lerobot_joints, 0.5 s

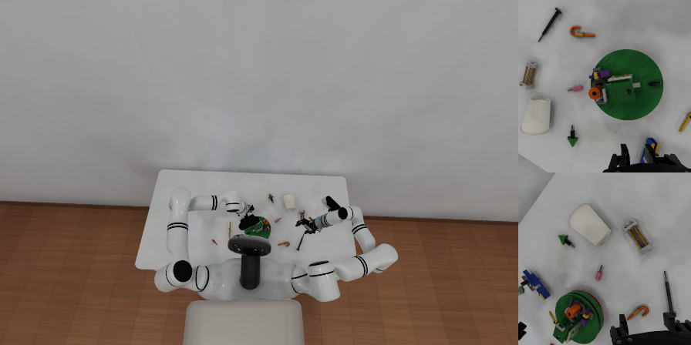R joints 19 66 -115 -88 96 66 45, 301 -251 151, 10 44 -89, -47 -77 -44, 55. L joints -82 -87 158 85 -72 -56 71, 380 28 158, 27 -15 -95, -37 89 -25, 26. Camera -149 -22 1473, 50 0 -86, 1 -100 1
{"right_j1.pos": 19.0, "right_j2.pos": 66.3, "right_j3.pos": -114.9, "right_j4.pos": -87.7, "right_j5.pos": 95.5, "right_j6.pos": 66.3, "right_j7.pos": 45.1, "right_grip.pos": 88, "left_j1.pos": -81.9, "left_j2.pos": -86.8, "left_j3.pos": 157.8, "left_j4.pos": 84.6, "left_j5.pos": -71.7, "left_j6.pos": -55.5, "left_j7.pos": 70.6, "left_grip.pos": 42}

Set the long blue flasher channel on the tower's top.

{"right_j1.pos": 18.8, "right_j2.pos": 66.5, "right_j3.pos": -114.5, "right_j4.pos": -88.4, "right_j5.pos": 94.7, "right_j6.pos": 66.3, "right_j7.pos": 31.4, "right_grip.pos": 89, "left_j1.pos": -68.3, "left_j2.pos": -80.2, "left_j3.pos": 158.1, "left_j4.pos": 86.1, "left_j5.pos": -57.5, "left_j6.pos": -43.5, "left_j7.pos": 76.3, "left_grip.pos": 41}
